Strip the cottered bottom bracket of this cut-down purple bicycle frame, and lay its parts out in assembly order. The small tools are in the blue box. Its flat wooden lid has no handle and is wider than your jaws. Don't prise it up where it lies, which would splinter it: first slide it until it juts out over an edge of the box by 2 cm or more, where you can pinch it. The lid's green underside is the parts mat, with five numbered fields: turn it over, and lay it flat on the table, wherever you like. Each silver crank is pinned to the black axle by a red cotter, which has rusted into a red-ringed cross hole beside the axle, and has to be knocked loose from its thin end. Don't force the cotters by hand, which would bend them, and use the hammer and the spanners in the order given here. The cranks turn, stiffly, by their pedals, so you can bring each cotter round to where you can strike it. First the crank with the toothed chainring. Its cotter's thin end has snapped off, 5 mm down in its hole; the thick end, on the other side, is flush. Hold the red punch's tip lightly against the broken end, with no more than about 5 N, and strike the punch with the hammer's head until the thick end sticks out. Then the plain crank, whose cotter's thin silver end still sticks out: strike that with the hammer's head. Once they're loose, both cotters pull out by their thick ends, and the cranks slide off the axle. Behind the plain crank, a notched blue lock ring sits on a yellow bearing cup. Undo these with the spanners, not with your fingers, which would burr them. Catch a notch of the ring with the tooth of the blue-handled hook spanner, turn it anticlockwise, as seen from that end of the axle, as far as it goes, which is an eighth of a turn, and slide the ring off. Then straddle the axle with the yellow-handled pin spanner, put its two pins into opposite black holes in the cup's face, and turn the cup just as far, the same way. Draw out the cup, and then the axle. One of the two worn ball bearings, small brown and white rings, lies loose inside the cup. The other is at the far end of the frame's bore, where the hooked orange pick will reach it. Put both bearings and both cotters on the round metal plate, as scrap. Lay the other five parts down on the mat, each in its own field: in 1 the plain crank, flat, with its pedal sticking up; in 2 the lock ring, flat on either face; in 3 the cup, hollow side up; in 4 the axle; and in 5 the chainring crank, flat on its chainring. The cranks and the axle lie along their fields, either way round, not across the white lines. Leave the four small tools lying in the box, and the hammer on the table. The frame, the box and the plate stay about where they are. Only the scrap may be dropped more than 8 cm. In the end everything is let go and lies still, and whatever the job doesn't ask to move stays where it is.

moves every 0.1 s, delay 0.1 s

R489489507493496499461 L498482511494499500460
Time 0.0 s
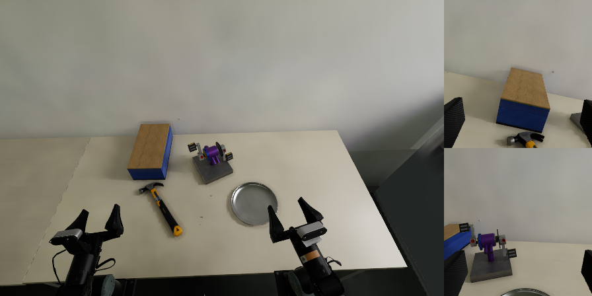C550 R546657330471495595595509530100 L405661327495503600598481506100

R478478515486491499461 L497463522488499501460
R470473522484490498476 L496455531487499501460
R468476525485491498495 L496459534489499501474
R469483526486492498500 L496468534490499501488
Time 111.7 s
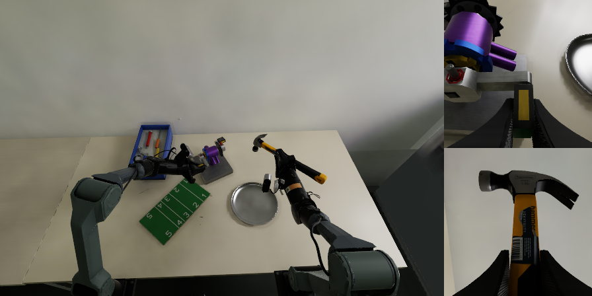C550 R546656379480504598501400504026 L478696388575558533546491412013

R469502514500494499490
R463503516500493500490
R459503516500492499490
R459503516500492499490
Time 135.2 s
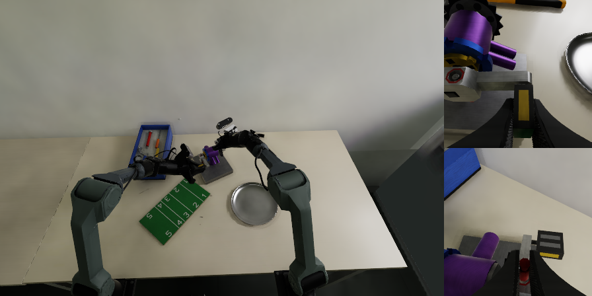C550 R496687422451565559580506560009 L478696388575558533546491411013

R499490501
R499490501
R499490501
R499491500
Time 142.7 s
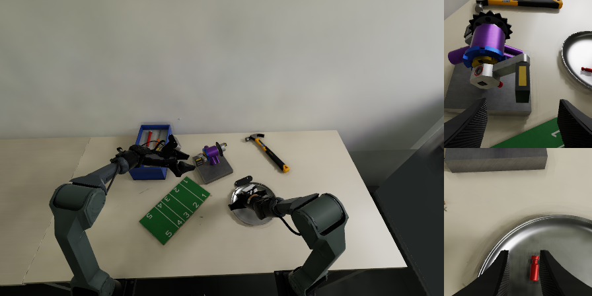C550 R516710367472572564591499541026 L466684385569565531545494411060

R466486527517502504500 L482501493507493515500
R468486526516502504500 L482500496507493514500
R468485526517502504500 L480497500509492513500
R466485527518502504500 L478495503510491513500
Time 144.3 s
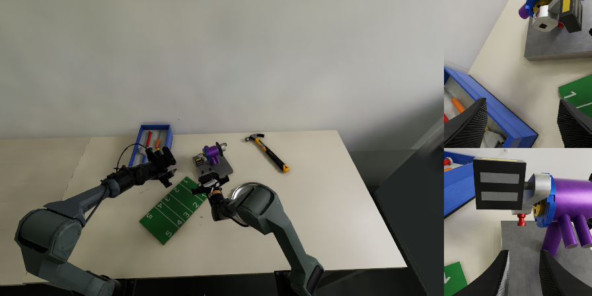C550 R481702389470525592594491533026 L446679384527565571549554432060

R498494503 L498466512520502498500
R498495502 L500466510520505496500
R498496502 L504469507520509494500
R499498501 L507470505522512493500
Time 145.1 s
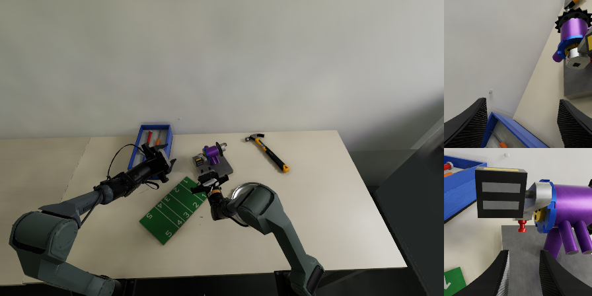C550 R480700390470523593594491533026 L449668388549533581540574446060

L511514488497520488500
L508514489495518489500
L505511491494515490500
L503507494495511492500
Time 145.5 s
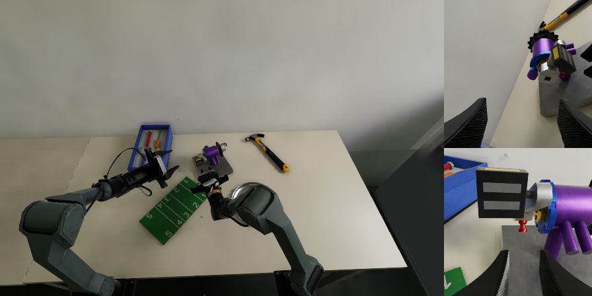C550 R480700390470523592594491533026 L452675385565532569536568436060

L502502497497509493500
L501499499498507493500
L500498500498506493500
L500498500498505494500
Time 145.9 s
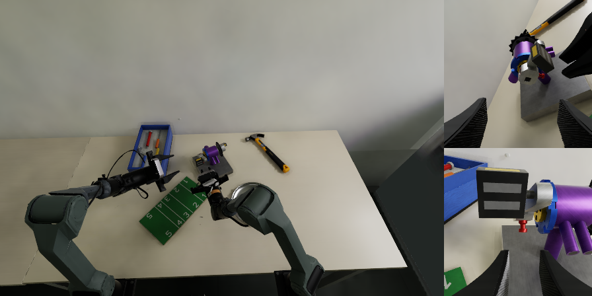C550 R480700390470523592594491533026 L452680383573533561532561428060

L500498500498505494500
L500498500499505494500
L500495501500504495500
L500492501501503496500
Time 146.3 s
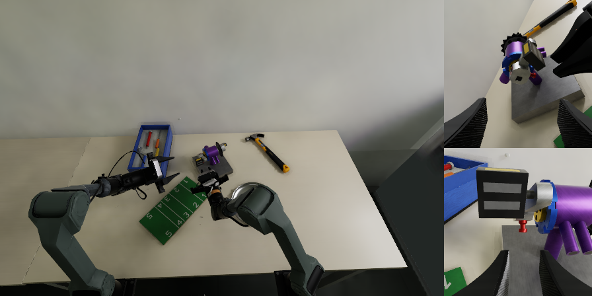C550 R480700390470523592594491533026 L452682382576533557531558425060

L500490502501502496500
L500490502501501496500
L500490502502501496500
L500491502502500496500
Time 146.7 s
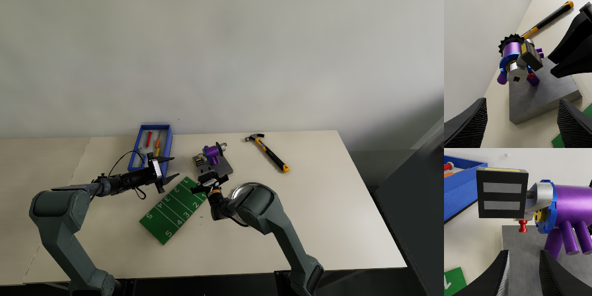C550 R480700390470523592594491533026 L452682382577533555530558424060

L500492502501500497500
L500495502
L499497502
hold
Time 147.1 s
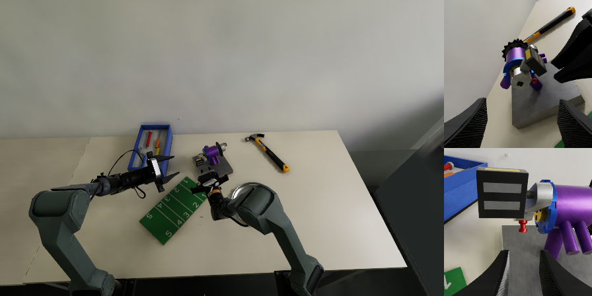C550 R480700390470523592594491533026 L453680382578530555531558425060

hold
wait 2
R498500509501500500494
R496500516502500501494
R495501519
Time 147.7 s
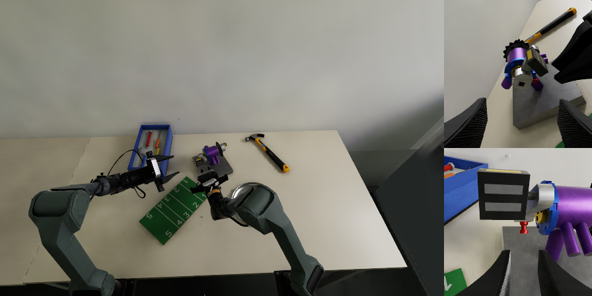C550 R479700391469521593594491533021 L452680382578530556532558425060

R497503517
R497504514
R497506512
R498506509
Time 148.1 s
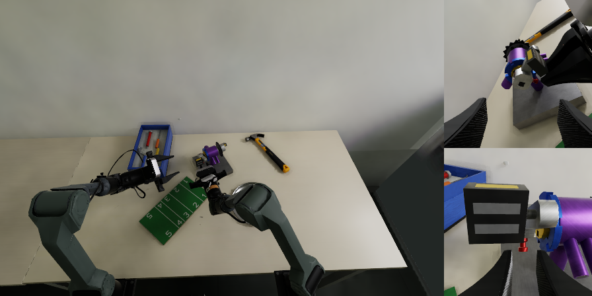C550 R478700396469519593594492533021 L452680382578530556532558425060

R498506508
R498506508
R498506508
R498505507
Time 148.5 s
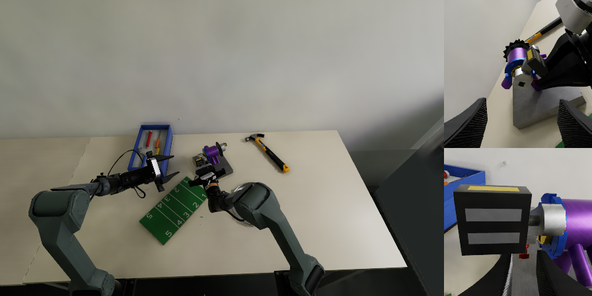C550 R477700399469519593594492533021 L452680382578530556532558425060

R499505506
R499505504
R500505503
R500505502
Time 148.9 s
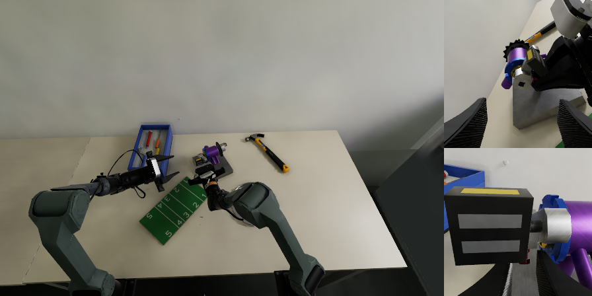C550 R477701400469519593594492533021 L452680382578530556532558425060

R500504501
R500504501
R500504501
R501503501
R501502501
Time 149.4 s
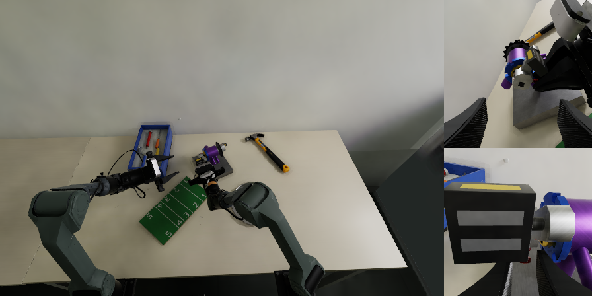C550 R477702400469521593594491533021 L452680382578530556532558425060

hold
hold
hold
R500500500500500500480
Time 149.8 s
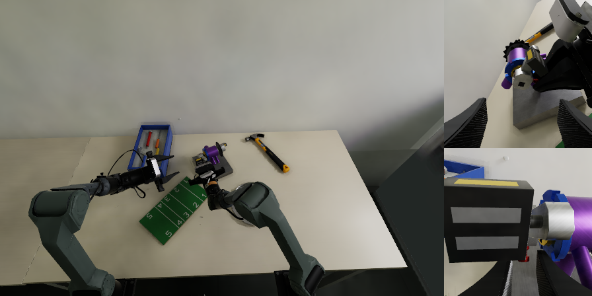C550 R477702400469521593594491533021 L452680382578530556532558425060

R500500500500500500480
R500500500500500500493
R500500500500500500493
R500500500500500500493
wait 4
R501502498499500499493
R502504496498500498493
R502509492497499498493
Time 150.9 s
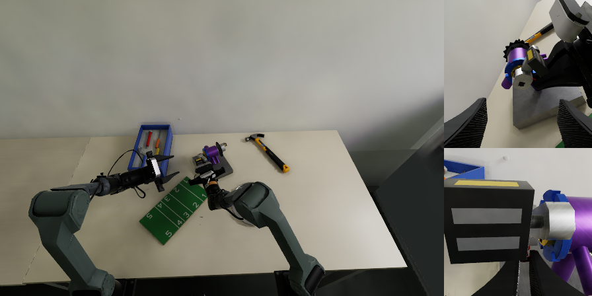C550 R477702400469521593594491533008 L452680382578530556532558425060

R501513489497499498493
R501512490497499499493
R504515490
R504516489
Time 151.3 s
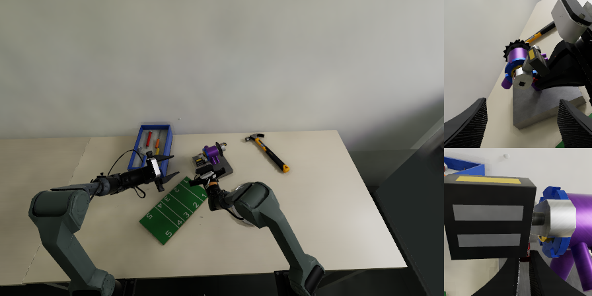C550 R477703400469522593594490534008 L452680382578530556532558425060

R504517488
R504516488
R503512490
R502509491
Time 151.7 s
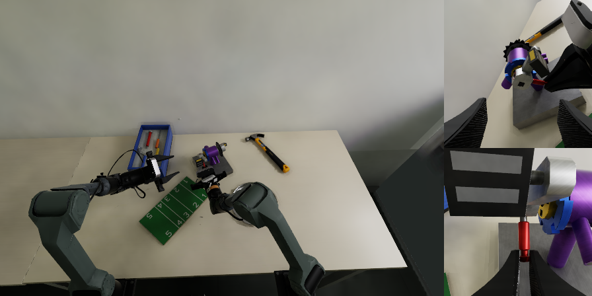C550 R479707397469524592593489534008 L452680382578530556532558425060

R501507492
R501505494
R500501495
R500499496
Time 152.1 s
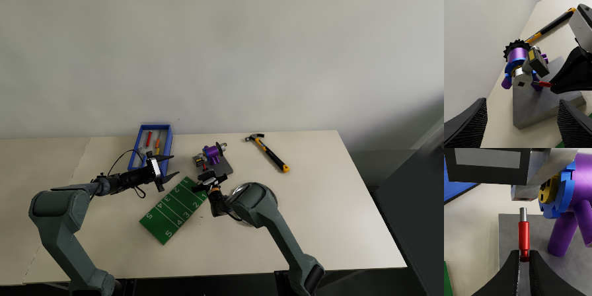C550 R479710396469525592593489534008 L452680382578530556532558425060

R499499497
R499498497
R499499497
R500499497
R500499498
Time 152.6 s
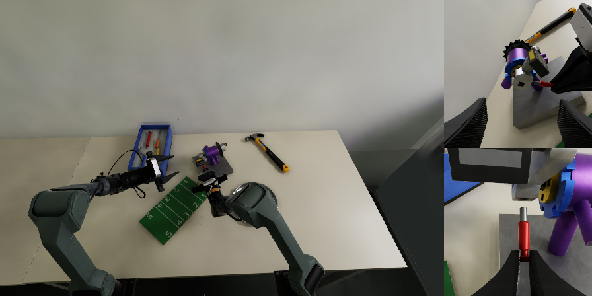C550 R479709395469524592593490534008 L452680382578530556532558425060

hold
hold
hold
R511501490497502500493 L508506507505500501500
R522502479494503500493 L516511514509500502500
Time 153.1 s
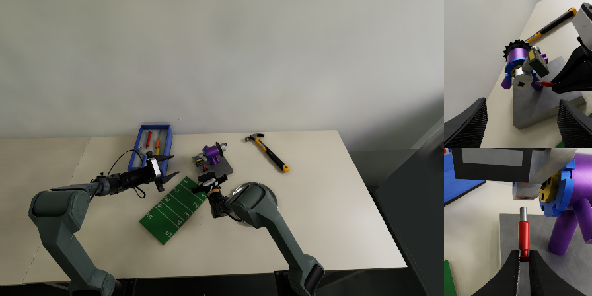C550 R480710394469525592593490534008 L452681383577529556533558425060

R529501472492504500493 L522515519513500503500
R522498481495504501493 L518509514511501503500
R523498481495505501493 L518508515511500502500
R526500478494505501493 L519509517512500502500
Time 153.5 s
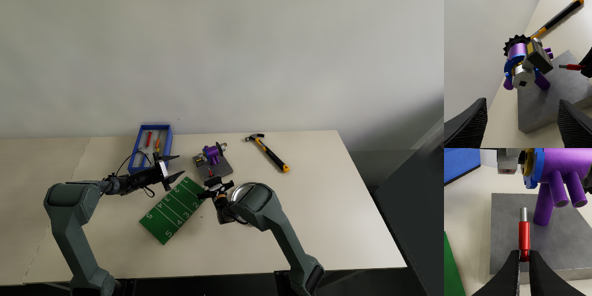C550 R488711386472532590594491533008 L457686388576527560531566432060

R532502473492505501493 L523511519514500503500
R524501481494504501493 L518507514511501502500
R524501480494505502493 L519506514512501502500
R526501477493505501493 L521507517513501502500
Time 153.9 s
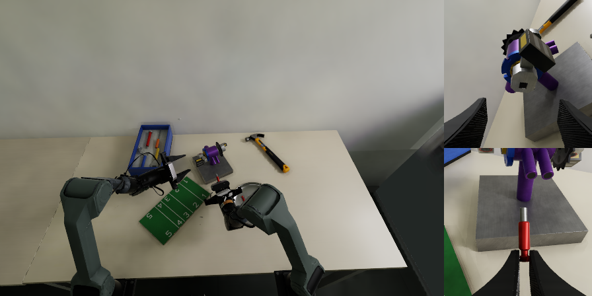C550 R496711378475539589595493530008 L462691394575523563528574439060

R531503472491505501493 L524510519515501502500
R524503479493505501493 L519506513511501501500
R524504478492505501493 L511501507507501500500
R527505475491505501493 L506496502504501500500
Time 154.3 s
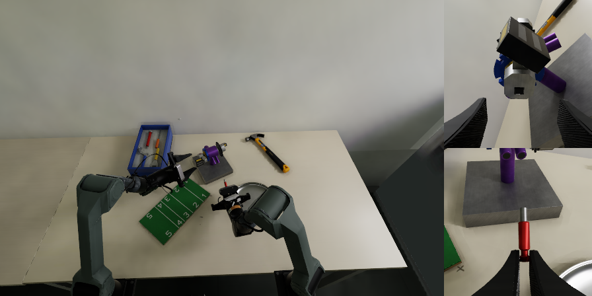C550 R505711371478545587596496526008 L467696398574519565526581447060

R532506470490505500493 L505494501503501499500
R524506478492504500493 L505494500503501499500
R524505477492504500493 L505494500503501499500
R527505474491505501493 L504496500
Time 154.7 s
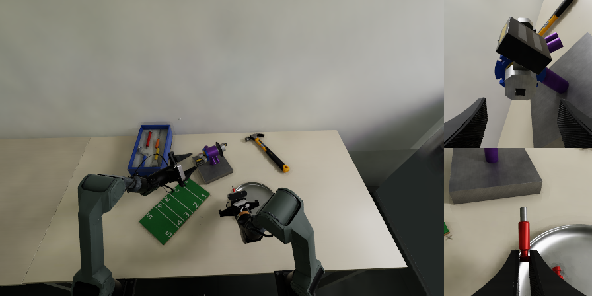C550 R513712363481551584597497524008 L468695399574518565526582449060

R532506469490506500493 L503498500
R524506477492505500493
R524506478492505500493
R524505478492504501493
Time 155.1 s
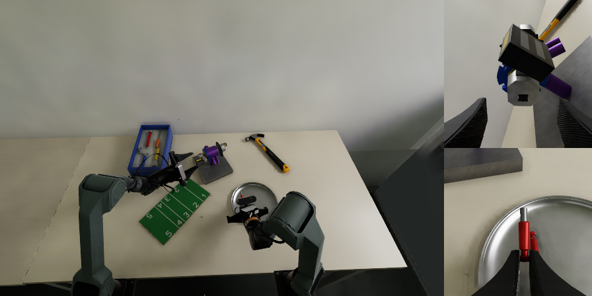C550 R521713356485557581598499520008 L468694399574516565526582449060

R525506477492505500493
R523506479492504500493
R519505484493504500493
R513504489495503500493
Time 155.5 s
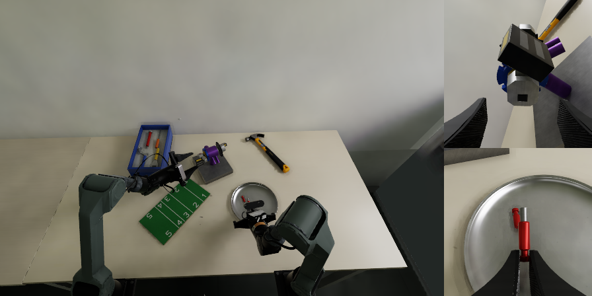C550 R527713349486562577598500517008 L468694399574516565526582449060

R509508494496503500493
R506511497497502500493
R505513498498502500493
R504513499
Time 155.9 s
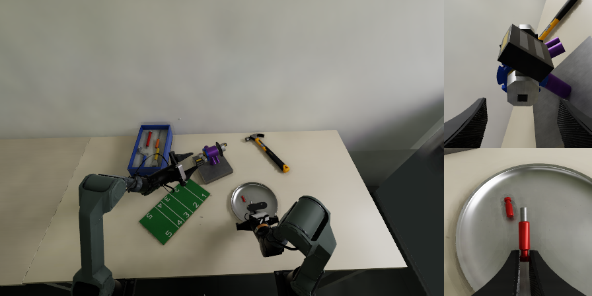C550 R529715347487564575599501516008 L468694399574516565526582449060

R504511499
R503511499
R503510499
R503507500
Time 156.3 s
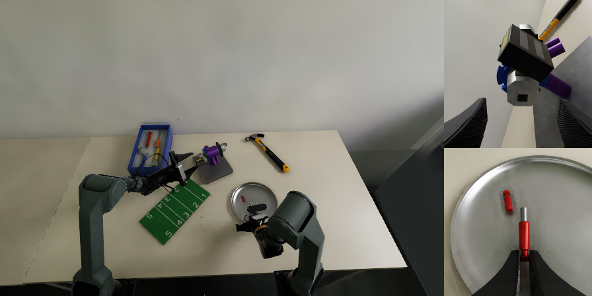C550 R529719348487564576599501515008 L468694399574516565526582449060

R503504500
R503503500
R503502500
R504502499
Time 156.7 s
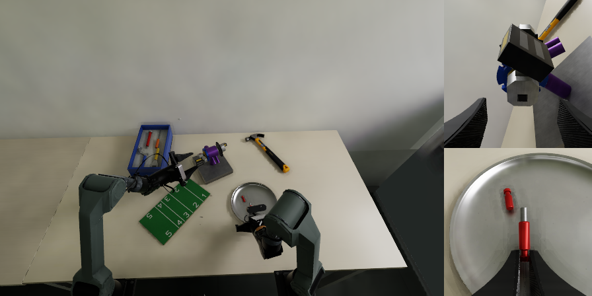C550 R529719348487564576599502516008 L468694399574516565526582449060

R503502499
R503502499
R502501499
R502501500
hold
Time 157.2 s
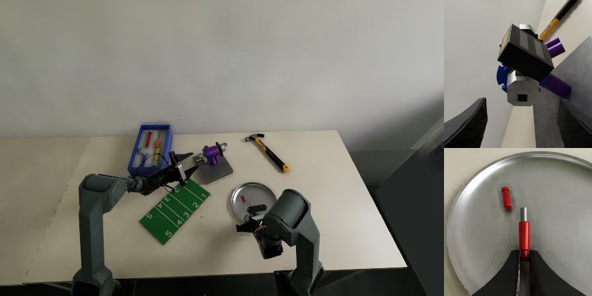C550 R530719348488564576599501515008 L468694399574516565526582449060

hold
hold
hold
R500500500500500500519 L506501505
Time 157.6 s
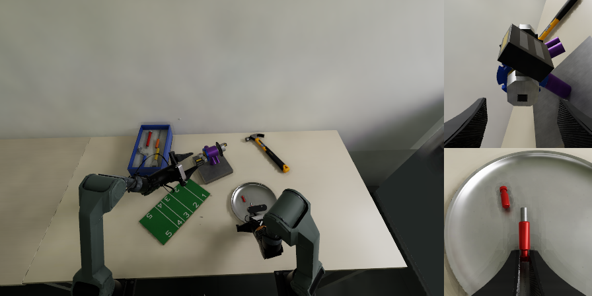C550 R530720348488564575599501515008 L468694399574516565526582449060

R500500500500500499519 L512502509500501501500
R500500500500500499513 L513503510
L511505509
L509506508
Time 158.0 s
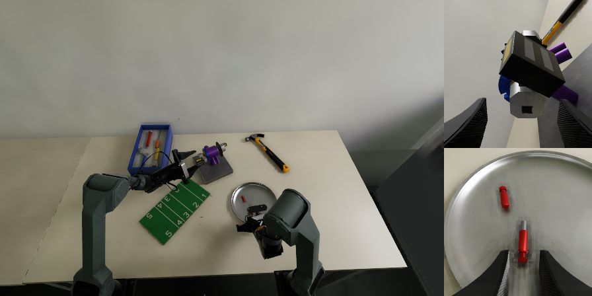C550 R530720348488564576599501515026 L472694401576515564525583451060

L507506507498499502500
L505506506498499502500
L504505506
L504505506
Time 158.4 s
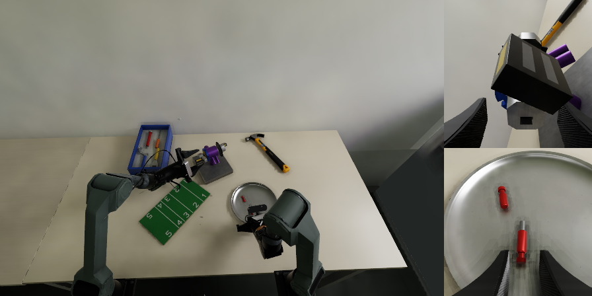C550 R530720348489564576599500515026 L475694404576515564524584451060

L504505505
L503505505
L503505504
L501505503
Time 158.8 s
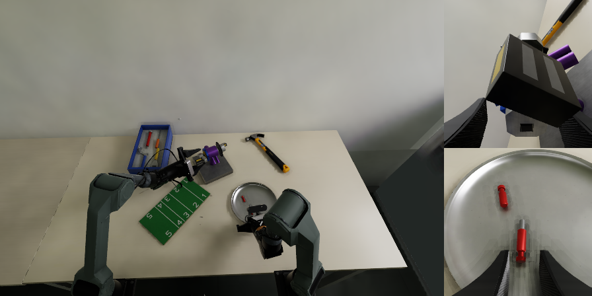C550 R530720347489565575599500515026 L477695405576516564524584451060

L500504502
L499504502
L499504501
L498504501
L498504501
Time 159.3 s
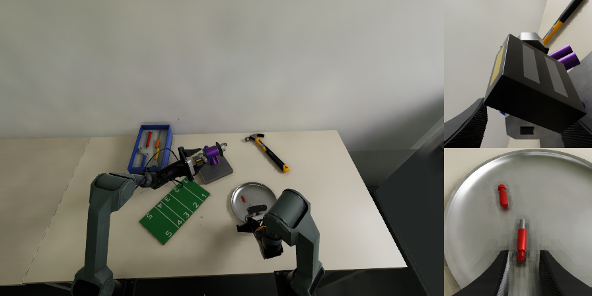C550 R530720347489565575599500515026 L477695405575516564524584451060

L499504501
L499502501
hold
hold
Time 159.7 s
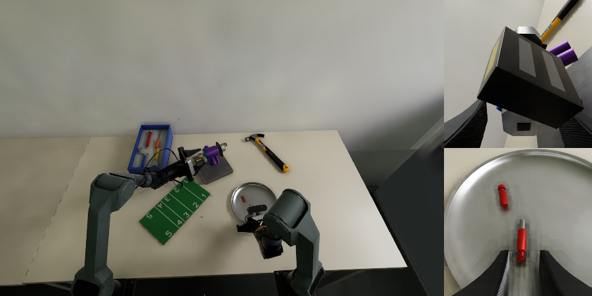C550 R530720347489565575599500515026 L476696406575518564524583449060

L500500500500500500460
L500500500500500499460
L500500500500500499460
L500499500500500500469
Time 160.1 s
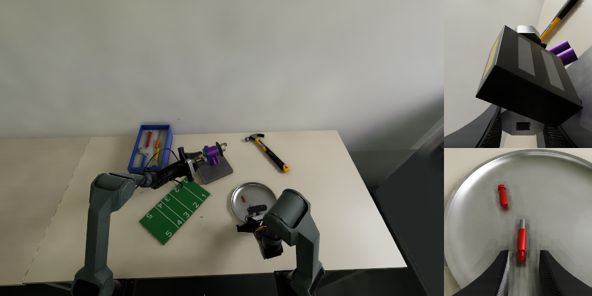C550 R530720347489565575599500515026 L476696406575518564524583449032

L500500500500500500469
L500500500500500500469
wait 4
L495499499500499500490
L491498498501498499490
L487498496
L486499495
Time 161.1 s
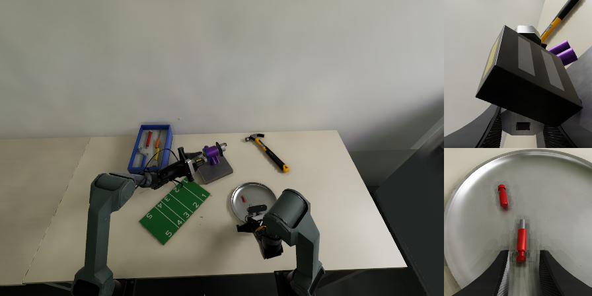C550 R530720347489565575599500515026 L476696405575517564525583449032

L486499494
L486499494
L487498494
L485499494
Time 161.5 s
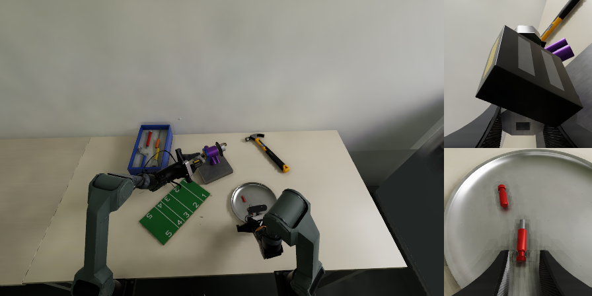C550 R530720347489565575599500515026 L474696404574516565526582450032

L486499495
L490498496
L494496497
L497494497
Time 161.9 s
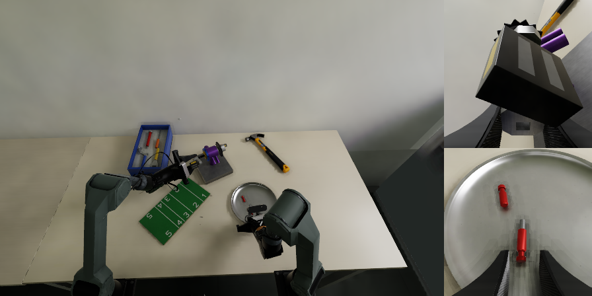C550 R530720347489565575599500515026 L471697403573518566526582449032

L498493497
L498493498
L499493498
L499494499
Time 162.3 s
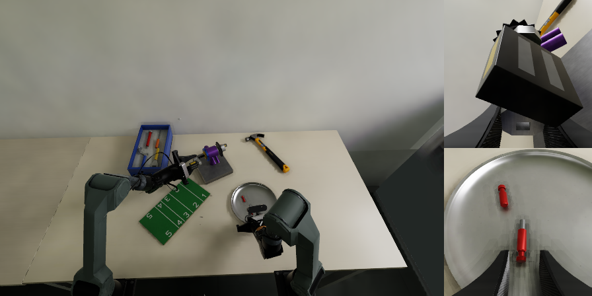C550 R530720347489565575599500515026 L470697402574518565525582449032

L500496499
L500498500
hold
hold
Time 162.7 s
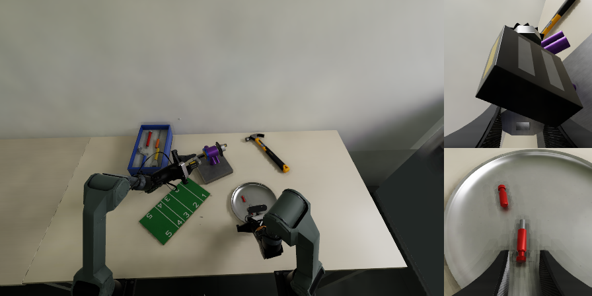C550 R530720347489565575599500515026 L470696402574517565525583450032

hold
R499487500500500501535 L499501498493496498490
R498475500500500501535 L498502496487492496490
R497471508496503506520 L496504495481488494490
R495474515492506511500 L496507495478487493490
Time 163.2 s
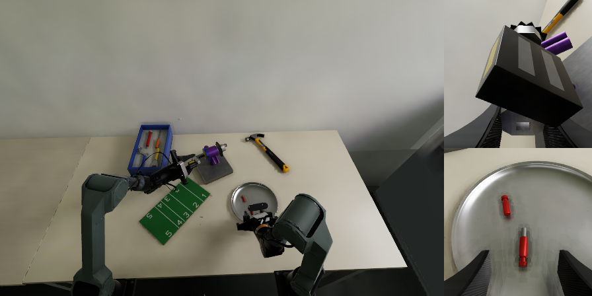C550 R530713348488565575599503514060 L469695401570520568532577445032

R492476522489508516500 L496509494478487493490
R490477524488508517500 L495510494478486493490
R490478526488508518500 L495511493478486493490
R490479528488508518500 L496511493478486492490
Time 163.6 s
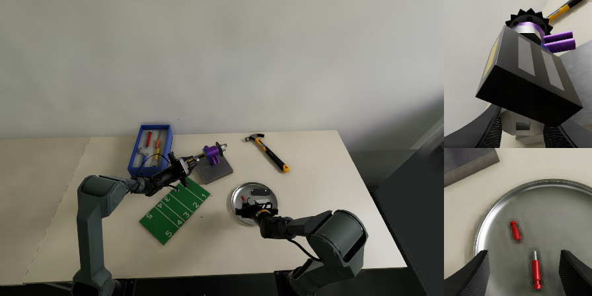C550 R527705355482571568597523502061 L467697399562530573547560435032

R490481529488509518500 L497511493478486492490
R489482530488509517500 L497511492478485493490
R488484532489508517500 L498511492478485493490
R488486533488508518500 L498511493478485493490
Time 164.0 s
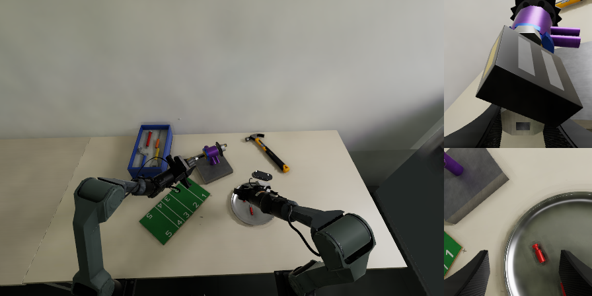C550 R523698365474575561591541489061 L466699397553541574562541433032

R488488534488509519500 L499511493478485492490
R487489536488508519500 L500510493479485492490
R486490537489508519500 L501508493479485492490
R486491538488509519500 L502506495480485493490
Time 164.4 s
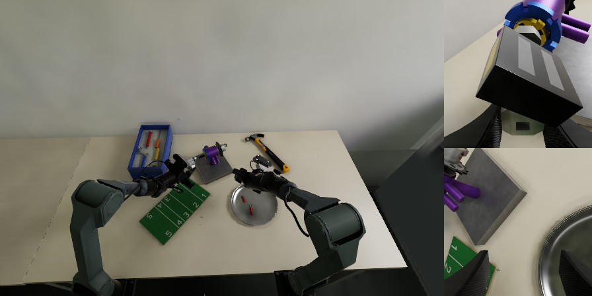C550 R518694377464576554579556474061 L465702394545553572576520438032

R486492540488510519500 L503504496481484493490
R486493541487510519500 L504503496481484493490
R491496528491506513500 L504502497487489495490
R491497527491506512500 L504502496487490495490
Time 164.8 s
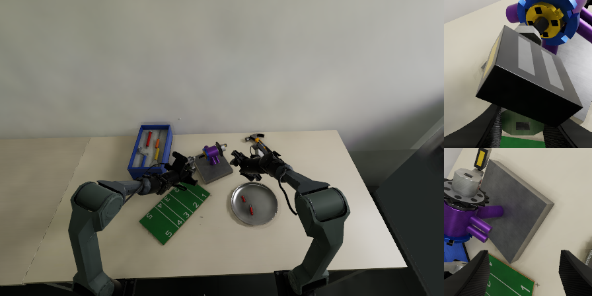C550 R513692389454575548563566459061 L465703392537563568586504449032

R489497532491507514500 L504502495486489495490
R492498528492506512500 L505501496488490495490
R492498530492506513500 L505501495487490496490
R490499534491506514500 L505501495486489495490
